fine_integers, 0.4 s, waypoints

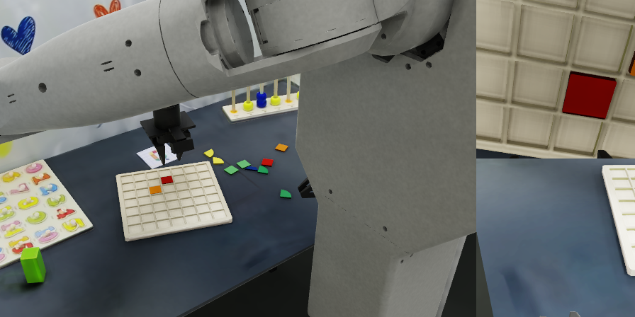R 190 -5 118, 38 86 -33, 91 -41 -1, 10. L 513 90 59, 0 0 -100, 25 97 0, 34. Camera -370 612 779, 63 -51 -58, -63 -78 0
19002,-475,11822,-18079,-11636,-12683,1020,51330,8986,5916,3874,31133,26,3409

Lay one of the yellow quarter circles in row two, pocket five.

19005,-497,11818,-18076,-11648,-12684,1042,53980,-2812,5517,-340,31318,-194,3474
